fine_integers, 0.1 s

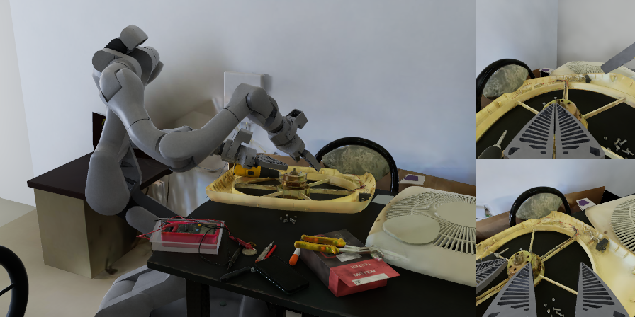R 599 -20 206, 44 55 -71, 73 -68 -7, 86. L 518 119 137, 97 0 -26, 0 -100 0, 0. Camera 549 -1764 855, -10 93 -34, 99 11 0
59946,-1954,20592,-24112,-10128,-9459,8609,51841,11938,13679,-24933,-32,-19080,0

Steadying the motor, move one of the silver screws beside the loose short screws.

60526,1088,20523,-24611,-10925,-8702,7743,51843,11941,13688,-24932,-44,-19082,0
